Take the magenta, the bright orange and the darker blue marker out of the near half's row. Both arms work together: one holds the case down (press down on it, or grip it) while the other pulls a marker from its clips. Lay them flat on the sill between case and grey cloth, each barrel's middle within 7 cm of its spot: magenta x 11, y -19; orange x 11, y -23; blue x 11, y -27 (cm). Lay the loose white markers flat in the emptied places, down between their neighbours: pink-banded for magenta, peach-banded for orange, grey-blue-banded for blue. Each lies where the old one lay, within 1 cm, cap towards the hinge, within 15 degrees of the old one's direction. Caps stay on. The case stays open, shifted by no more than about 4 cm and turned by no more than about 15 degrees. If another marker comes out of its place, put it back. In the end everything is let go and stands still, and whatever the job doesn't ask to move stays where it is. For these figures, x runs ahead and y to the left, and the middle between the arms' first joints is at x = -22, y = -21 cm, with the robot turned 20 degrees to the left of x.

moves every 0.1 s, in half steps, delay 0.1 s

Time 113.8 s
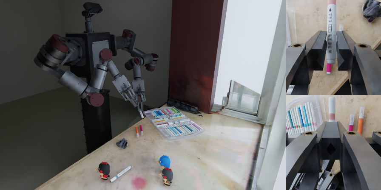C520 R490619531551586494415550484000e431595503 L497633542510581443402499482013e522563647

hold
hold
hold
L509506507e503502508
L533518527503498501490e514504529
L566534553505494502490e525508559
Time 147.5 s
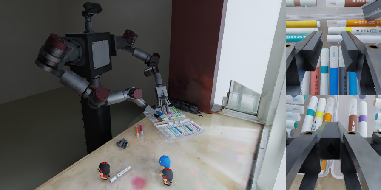C520 R535664567562571532546500411000e439594489 L545658584521583449406501465025e528569692

R499506496 L496504508485498495500
R498506494 L497504510487498494500
R496506495 L494506508492500496500
R498506494 L496504506490500497500
R498506494 L497500503486500496500
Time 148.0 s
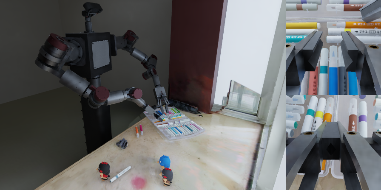C520 R535664567562571532546500411000e439594490 L545658585525575439407501464025e522574701

R496506495 L494504508486500496500
R496506495 L495506510487500494500
R498506494 L494506508492500496500
R498506494 L493508505
R496506495 L496502501
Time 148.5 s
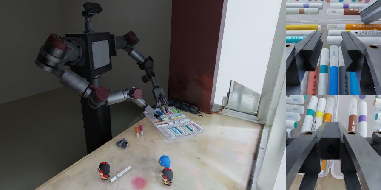C520 R535664567562571532546500411000e439594490 L544658586528568432407501464025e515580709

R496506495
R498506494
R498506494
R496506495
R496506495
R498506494
R498506494 L500502500
R498506494 L498504501
R496506495 L499504503
R496506495 L499504503
R498506494 L497506503
